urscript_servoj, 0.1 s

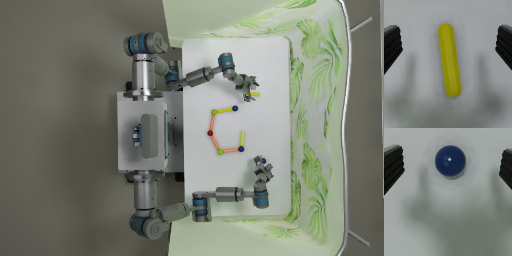R joints 145 -94 -92 -61 10 98 -29, 602 -170 69, 28 21 -94, 59 -80 0, 74. L joints 60 106 77 94 6 -92 -154, 556 213 76, 51 -16 -84, -26 -96 3, 73. Camera 163 26 1991, 2 0 -100, 100 -2 2
servoj([2.5239, -1.6330, -1.6075, -1.0653, 0.1788, 1.7169, -0.5071]) # right
rq_move(53) # right
servoj([1.0458, 1.8434, 1.3414, 1.6412, 0.1002, -1.5998, -2.6921]) # left
rq_move(54) # left

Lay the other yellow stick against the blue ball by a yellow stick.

servoj([2.5306, -1.6314, -1.6058, -1.0617, 0.1799, 1.7190, -0.5102]) # right
rq_move(51) # right
servoj([1.0457, 1.8481, 1.3304, 1.6395, 0.1042, -1.5982, -2.7339]) # left
rq_move(50) # left
